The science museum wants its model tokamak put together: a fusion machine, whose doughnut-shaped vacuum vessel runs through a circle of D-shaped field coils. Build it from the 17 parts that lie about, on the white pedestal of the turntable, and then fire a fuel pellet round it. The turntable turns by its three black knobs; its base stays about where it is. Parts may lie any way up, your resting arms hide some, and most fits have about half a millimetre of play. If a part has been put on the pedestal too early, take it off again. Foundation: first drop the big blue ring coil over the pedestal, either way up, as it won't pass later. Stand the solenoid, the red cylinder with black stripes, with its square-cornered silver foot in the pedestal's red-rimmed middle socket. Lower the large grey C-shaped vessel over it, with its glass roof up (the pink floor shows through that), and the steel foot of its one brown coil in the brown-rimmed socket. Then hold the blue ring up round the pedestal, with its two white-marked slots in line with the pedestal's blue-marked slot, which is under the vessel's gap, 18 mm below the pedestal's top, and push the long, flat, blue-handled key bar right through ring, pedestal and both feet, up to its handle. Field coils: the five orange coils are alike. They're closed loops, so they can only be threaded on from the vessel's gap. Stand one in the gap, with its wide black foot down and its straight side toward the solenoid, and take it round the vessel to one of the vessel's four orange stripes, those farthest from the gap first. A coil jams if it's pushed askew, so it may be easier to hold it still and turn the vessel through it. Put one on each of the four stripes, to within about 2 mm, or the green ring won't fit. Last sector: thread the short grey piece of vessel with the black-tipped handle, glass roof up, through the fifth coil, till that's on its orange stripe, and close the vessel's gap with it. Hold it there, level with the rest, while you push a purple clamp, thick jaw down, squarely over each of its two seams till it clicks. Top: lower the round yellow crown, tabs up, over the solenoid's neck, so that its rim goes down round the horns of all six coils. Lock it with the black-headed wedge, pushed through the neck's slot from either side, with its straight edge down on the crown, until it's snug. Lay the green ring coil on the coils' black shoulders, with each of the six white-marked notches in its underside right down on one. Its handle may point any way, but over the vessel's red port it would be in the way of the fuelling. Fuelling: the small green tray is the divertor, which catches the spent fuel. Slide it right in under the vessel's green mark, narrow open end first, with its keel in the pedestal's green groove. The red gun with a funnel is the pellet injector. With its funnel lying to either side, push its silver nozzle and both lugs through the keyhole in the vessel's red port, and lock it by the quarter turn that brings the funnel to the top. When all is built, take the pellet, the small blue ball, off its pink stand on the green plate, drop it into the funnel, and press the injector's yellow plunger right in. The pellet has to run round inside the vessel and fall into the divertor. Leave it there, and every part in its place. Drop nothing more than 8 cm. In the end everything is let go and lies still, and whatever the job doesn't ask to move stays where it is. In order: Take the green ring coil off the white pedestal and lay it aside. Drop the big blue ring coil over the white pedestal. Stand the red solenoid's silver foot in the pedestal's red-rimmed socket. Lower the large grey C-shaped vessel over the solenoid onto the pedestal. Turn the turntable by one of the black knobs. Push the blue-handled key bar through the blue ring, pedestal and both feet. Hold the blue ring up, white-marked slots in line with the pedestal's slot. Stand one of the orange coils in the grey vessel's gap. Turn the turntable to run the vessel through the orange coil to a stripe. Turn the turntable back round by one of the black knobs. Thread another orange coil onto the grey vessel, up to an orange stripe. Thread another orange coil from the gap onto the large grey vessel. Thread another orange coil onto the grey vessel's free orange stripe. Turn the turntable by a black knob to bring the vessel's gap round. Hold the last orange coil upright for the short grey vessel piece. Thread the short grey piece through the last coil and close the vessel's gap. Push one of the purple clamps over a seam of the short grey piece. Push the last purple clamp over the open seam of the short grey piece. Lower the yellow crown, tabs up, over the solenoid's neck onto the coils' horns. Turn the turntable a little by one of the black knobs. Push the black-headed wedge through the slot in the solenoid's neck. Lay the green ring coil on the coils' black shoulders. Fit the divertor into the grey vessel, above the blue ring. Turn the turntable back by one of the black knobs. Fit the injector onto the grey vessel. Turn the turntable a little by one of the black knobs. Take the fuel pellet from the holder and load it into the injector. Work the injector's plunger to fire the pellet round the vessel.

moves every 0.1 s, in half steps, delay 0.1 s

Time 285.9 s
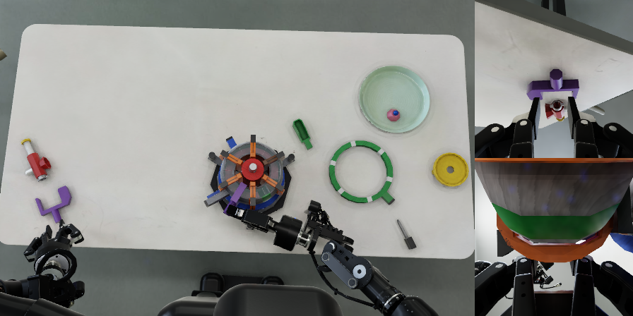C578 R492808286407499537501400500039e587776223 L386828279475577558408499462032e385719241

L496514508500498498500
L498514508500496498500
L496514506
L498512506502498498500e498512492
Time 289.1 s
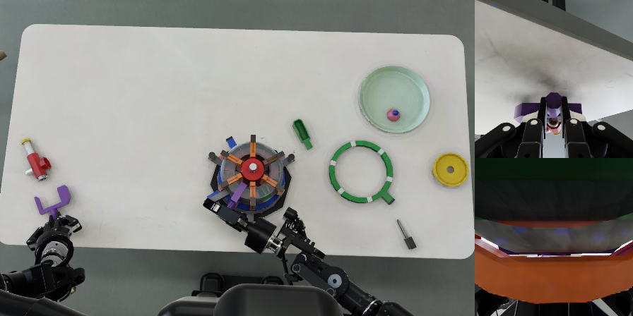C578 R479809290415504553497400502022e578780220 L383835286475578558409500459017e386726241

L498486500
L498486498
L500490498
L498496500
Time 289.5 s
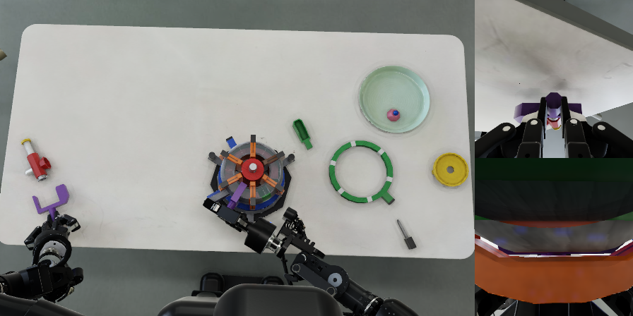C578 R479809290415504552496400501022e579779221 L383832286475578558409500459017e385724240

L500498500e498500490
Le498500490
L498502494
L498502496
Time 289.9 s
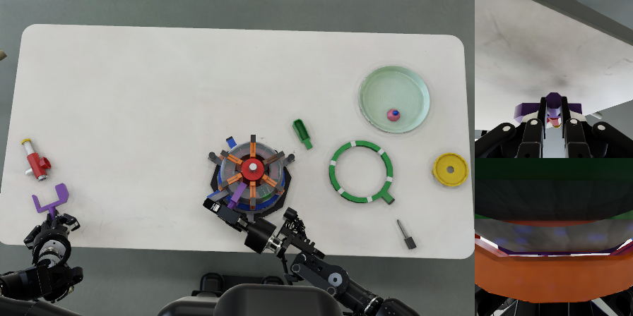C578 R479809290415504552496400501022e579779222 L382832285475578557409500459017e385723239

hold
hold
hold
hold
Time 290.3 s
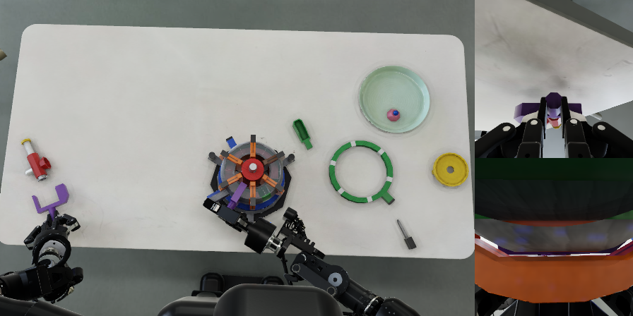C578 R479809290415504552496400501022e579779222 L383832286475578558409500459017e385723239

hold
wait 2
L507486514504504500490
L513470529510510502490
L524464549516516501490
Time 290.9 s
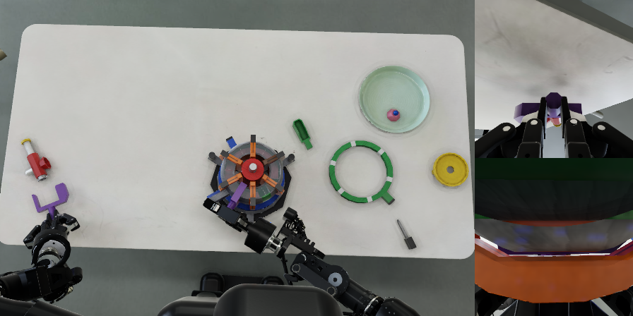C578 R479809290415504552496400501022e579779222 L383830287476577560408501462017e385723239

L529464559518518501490
L529468557516518501490
Re509496512 L531470557518518503490
Re509496514 L533468558520518503490
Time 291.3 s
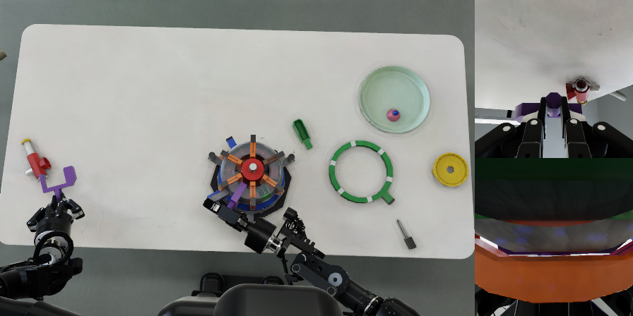C578 R479809290415504553497400502022e579779222 L389822300484567572403503476017e385722239

L532474548516516501490
L534470548518518501490
L539466554522520503490e500512500
L532472544518516503490e500514496
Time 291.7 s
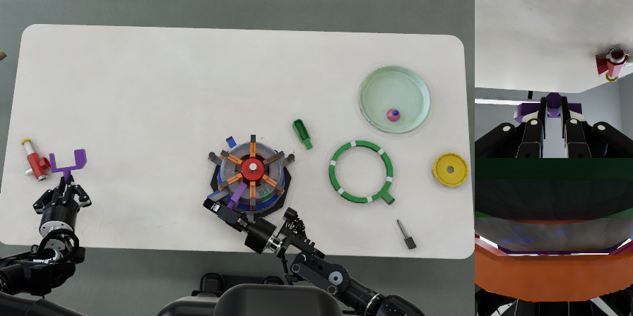C578 R479809290415504552496400501022e580779224 L397816311494556583401503490017e385723241

L532474536516516503490
L540468540520520503490
L536470536518516501490
L538468536518516503490
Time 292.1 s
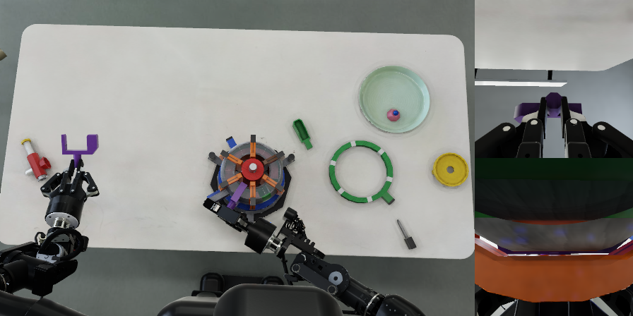C578 R479809290415504552496400501022e580779224 L403810318503546589400502502017e386726241

Re506496510 L544460540522520505490
Re507496512 L536470530518516503490e500516496
L535470526518516503490e500518492
L541466524522518505490
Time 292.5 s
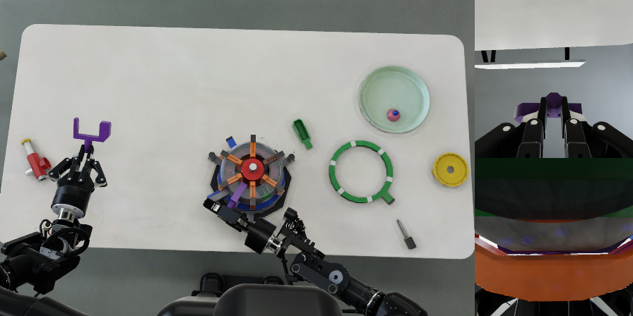C578 R479809290415504553496400502022e580778225 L410804324512534593401498514017e386728242

L531474519516514501490
L535474516516514503490
L545460522524520507490
L555456519528524507490e502528492
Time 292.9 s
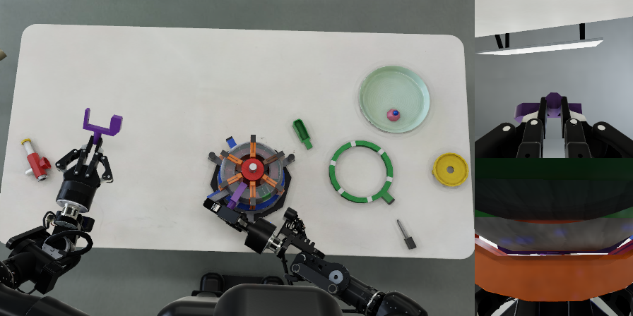C578 R480809290415504552496400501022e581778225 L418797328522522595404491525017e387731243

L551458514528522509490e501530486
L542468502527520511490
L544468498527520511490
L542474494527520511490
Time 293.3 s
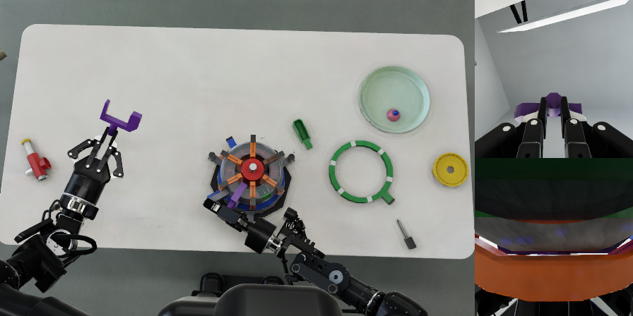C578 R480809290415504552496400501022e581778225 L429788330539502592411475539017e388736241

L541478488527520513490e505534484
L543486482525520517490e503538474
L543496478523518517490
Re506496510 L549498478523516519490
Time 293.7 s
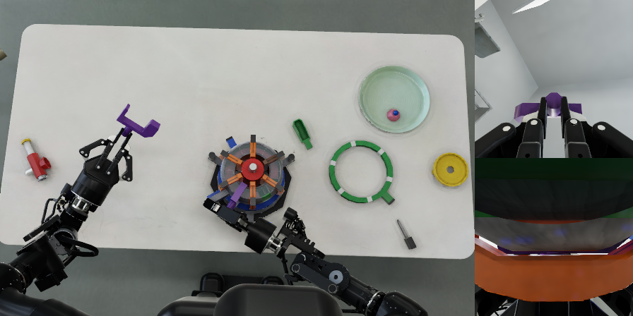C578 R480809290415504552496400501022e581778225 L438784327552492585421459545017e389741239

Re506496510 L559496477525516521490
L557498477525512521490e513542473
L551500479525510521490e513546469
L541506478525506521490
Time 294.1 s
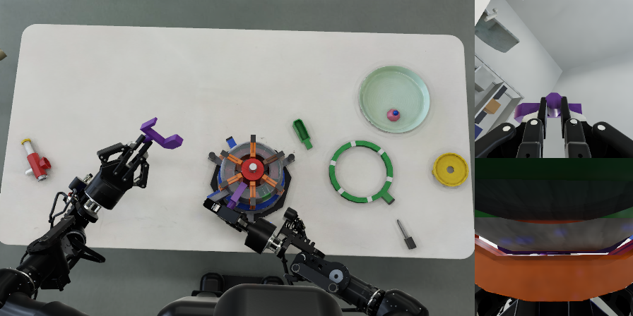C578 R480809290415504552496400501022e581778226 L451783321565486575436436543017e391749236

L535506480525502523490
R500498498 L531508482525500525490
R500496498500500502490 L527510483525500525490e515532473
R500496498502500504490 L521516485523500525490e516534467
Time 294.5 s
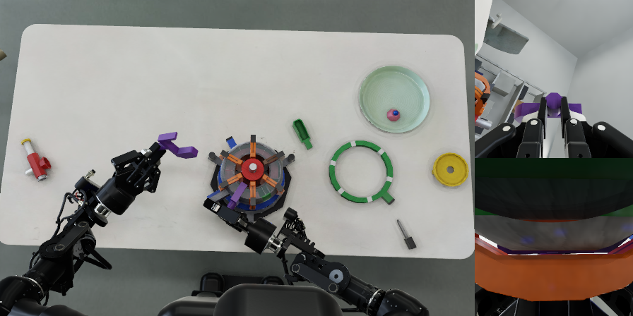C578 R480809290415504553496400501022e581778226 L458784318569484571452417529017e393754232

R500496498 L513524485519496525490
R500496500502500504490 L511526485519494527490
R500494500 L509528486519494529490
L507534486517494529490e517526469
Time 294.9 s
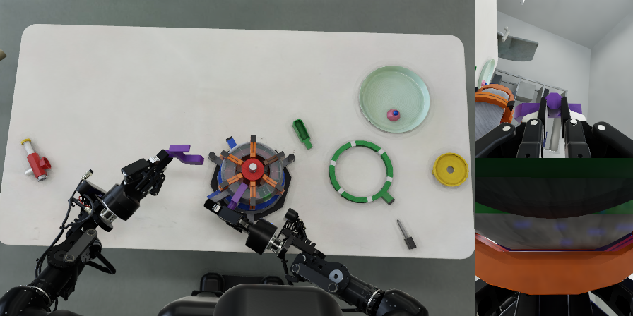C578 R480808290415501552498400500022e581778226 L460790315570489571471405514017e396759227

R498496500 L503540486515494529490e518526467
R498496500 L503552484514492531490
R498496500 L505554484511492529490
L507532488507496518490
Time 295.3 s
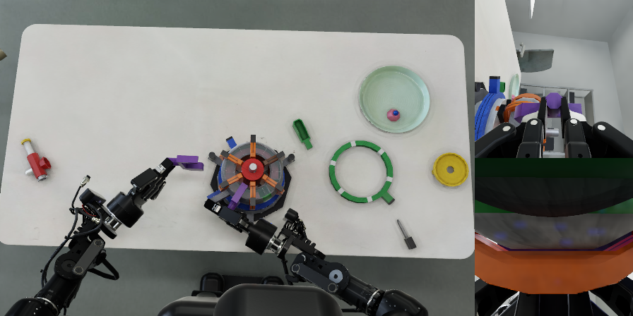C578 R480808290415501552498400500022e581778226 L461800312568497573493400502017e399763222

L520522493502498506490e525526479
L528518497e533532478
L528518497498498500490
L522514497
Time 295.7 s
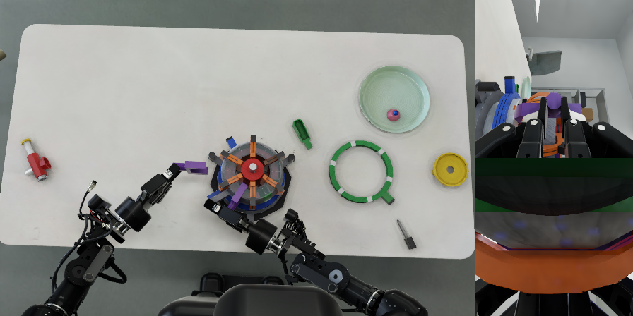C578 R480808290415501553499400500022e581778226 L464803311567499574497400501017e403767220

L520508497
L518508497e523518487
L516508499502500500490e525520485
L512508499
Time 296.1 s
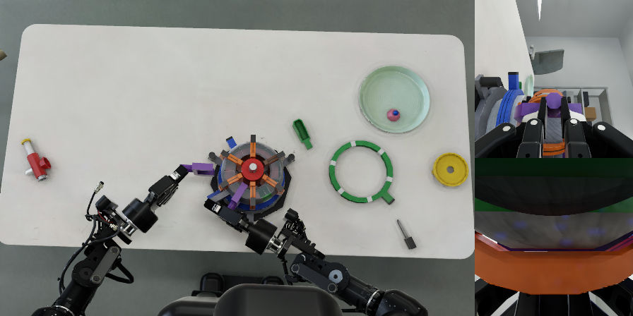C578 R480808290415501553499400500022e581778226 L468806310567499574498400500017e406770218

L514508497500500500490
L512506499
L508504500
L504500500e510506492
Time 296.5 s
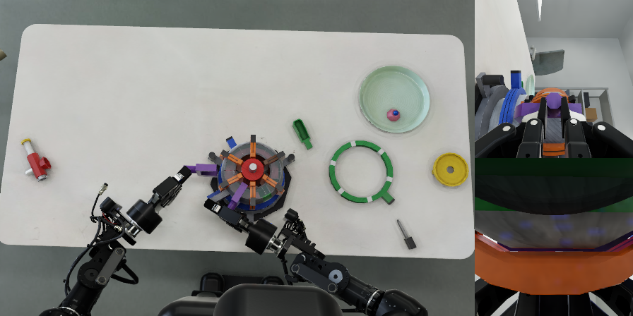C578 R480808290415501553499400500022e581778226 L470807310567499574498400500017e408771218

L504498502e510506492
hold
hold
hold
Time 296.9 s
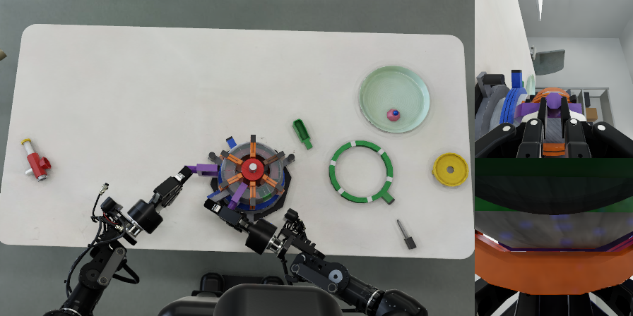C578 R480808290415501553499400500022e581778226 L470807310567499574499400500017e409772217

hold
hold
hold
hold
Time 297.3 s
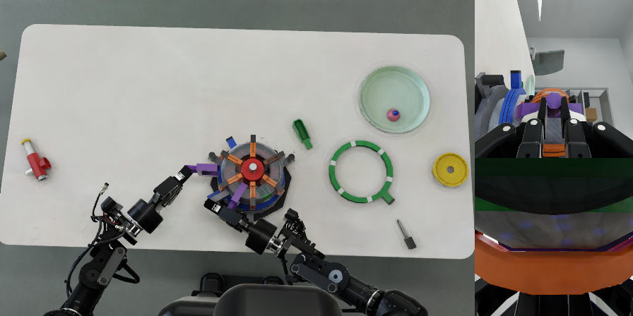C578 R480808290415501553499400500022e581778226 L470807310567499574498400500017e409772217

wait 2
L502500496
L506500494
L506502494
L506502494
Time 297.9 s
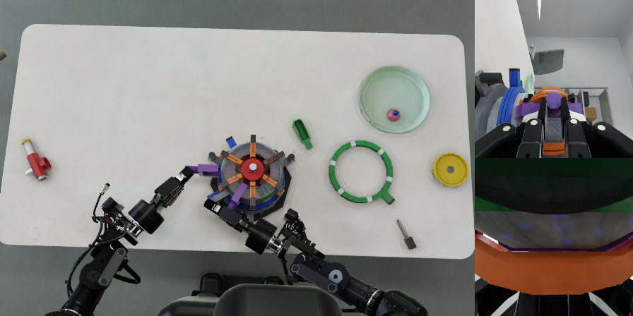C578 R480808290415501553499400500022e581778226 L471807310567499574498400500017e410772216

L504502496e513508487
Le511508489
hold
hold
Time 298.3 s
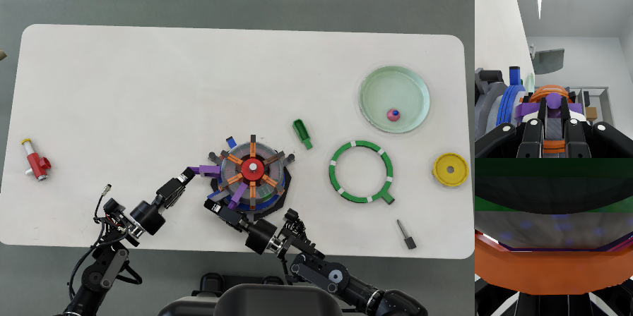C578 R480808290415501553499400500022e581778226 L472807309567499574498400500017e411773215

hold
L504502500
L510502500
L514500499
L516500499
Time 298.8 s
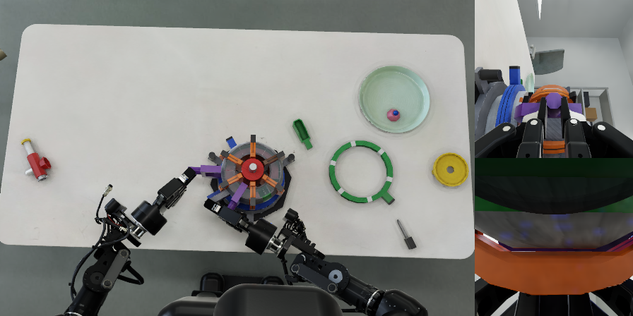C578 R480808290415501553499400500022e581778226 L473807309567499574498400500017e412774215

L516502499e520510491
L516502499e521512489
L510498500
L512498499
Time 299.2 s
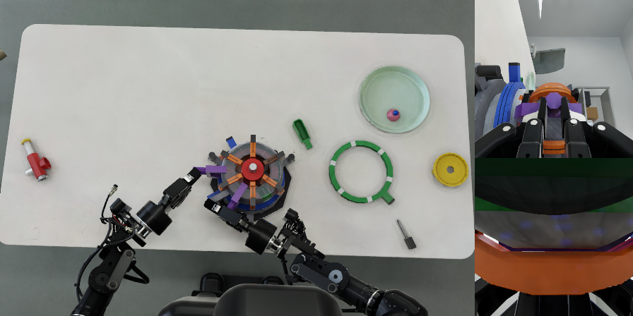C578 R480808290415501553499400500022e581778226 L475807309567499574499400500017e415775214

L514498499
L512498499
L512498499
L514498499
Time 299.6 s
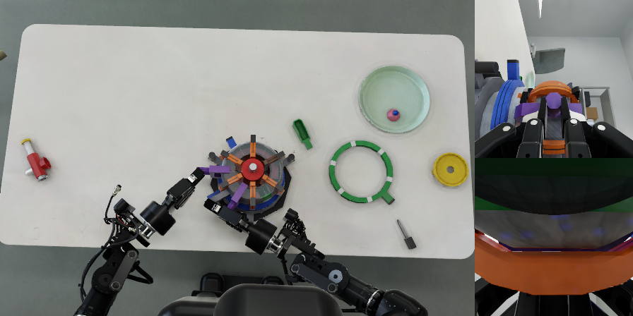C578 R480808290415501553499400500022e581778226 L478807309567499574499400501017e416776213

L512498499
L512498499
L514498499
L512498499e514506495
